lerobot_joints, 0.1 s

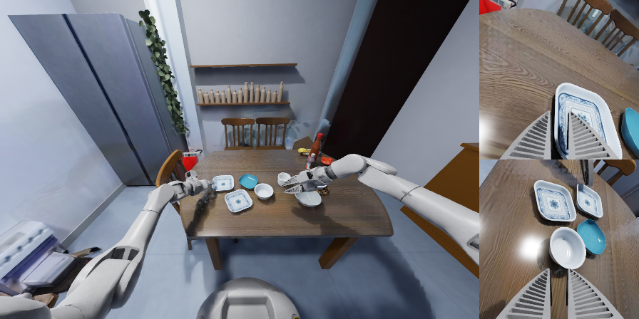R joints -32 -62 -24 -95 -3 8 59, 575 -221 139, 38 53 -76, 84 14 52, 23. L joints 33 21 4 -76 -56 44 6, 723 224 43, 75 -29 -60, 8 -86 51, 23. Base. Camera 51 27 689, 83 0 -56, -1 -100 -2
{"right_j1.pos": -31.7, "right_j2.pos": -62.3, "right_j3.pos": -23.6, "right_j4.pos": -95.4, "right_j5.pos": -2.7, "right_j6.pos": 8.3, "right_j7.pos": 58.7, "right_grip.pos": 19, "left_j1.pos": 33.2, "left_j2.pos": 20.6, "left_j3.pos": 3.6, "left_j4.pos": -76.3, "left_j5.pos": -55.8, "left_j6.pos": 44.2, "left_j7.pos": 6.2, "left_grip.pos": 20, "forward.pos": 0.0, "left.pos": 0.0, "turn_left.pos": 0.0}

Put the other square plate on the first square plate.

{"right_j1.pos": -31.7, "right_j2.pos": -62.3, "right_j3.pos": -23.6, "right_j4.pos": -95.4, "right_j5.pos": -2.7, "right_j6.pos": 8.3, "right_j7.pos": 58.7, "right_grip.pos": 20, "left_j1.pos": 31.4, "left_j2.pos": 20.4, "left_j3.pos": 4.7, "left_j4.pos": -73.0, "left_j5.pos": -54.9, "left_j6.pos": 43.1, "left_j7.pos": 4.3, "left_grip.pos": 20, "forward.pos": -0.1, "left.pos": 0.0, "turn_left.pos": 0.0}
